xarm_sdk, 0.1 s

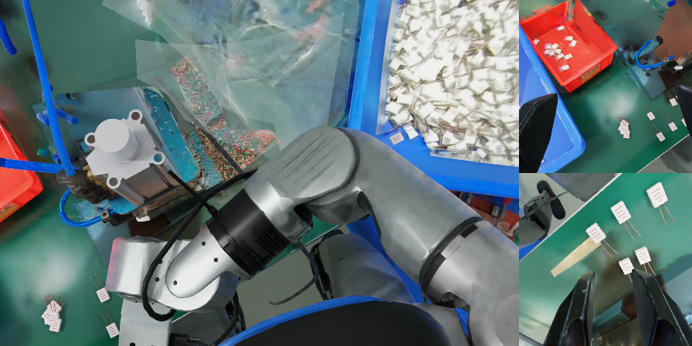R 148 105 44, -1 3 -100, 48 88 2, 25. L 161 285 205, 75 -30 -59, -34 -94 4, 82. Camera 103 12 747, 17 -6 -98, -34 -94 0
right.set_servo_cartesian([147.6, 105.1, 43.6, 178.8, -1.1, 151.6])
right.set_gripper_position(257)
left.set_servo_cartesian([160.7, 285.0, 204.6, 176.5, -53.9, -17.3])
left.set_gripper_position(850)

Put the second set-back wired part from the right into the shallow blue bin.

right.set_servo_cartesian([153.2, 120.6, 38.3, 178.1, 1.0, 153.4])
right.set_gripper_position(265)
left.set_servo_cartesian([160.7, 285.1, 204.6, 176.5, -53.9, -17.4])
